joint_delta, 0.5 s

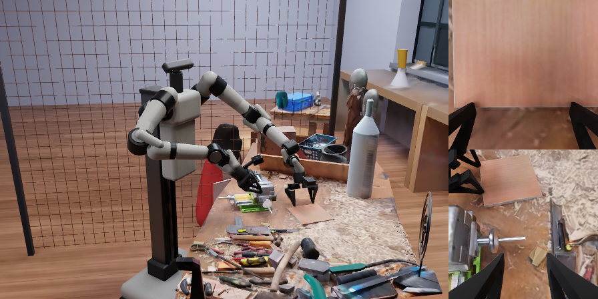R joints -35 59 -48 -122 61 34 8, 523 -93 156, 58 48 -67, 64 -77 0, 40. L joints -44 24 -47 -65 34 46 -19, 621 144 21, 35 -27 -90, -62 -79 0, 89. Torso joints 598. Base. Camera 1247 -1404 869, -53 78 -34, 83 56 0

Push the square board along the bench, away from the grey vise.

R500500500500500500500501 L496491501506495508495501 B500500500
